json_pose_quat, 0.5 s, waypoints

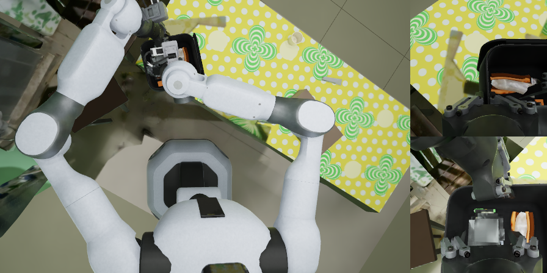R 536 133 169, 31 18 -93, 26 -96 -10, 76. L 617 103 166, 2 -41 -91, -97 -22 8, 7. Camera 362 91 1156, -9 -11 -99, 1 -99 11
{"right": {"position": [0.536, 0.133, 0.169], "rotation": [0.072, -0.975, -0.121, -0.170], "gripper": 0.076}, "left": {"position": [0.617, 0.103, 0.166], "rotation": [0.159, 0.770, -0.602, 0.138], "gripper": 0.007}}

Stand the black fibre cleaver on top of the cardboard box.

{"right": {"position": [0.539, 0.126, 0.162], "rotation": [0.045, -0.977, -0.116, -0.172]}, "left": {"gripper": 0.000}}
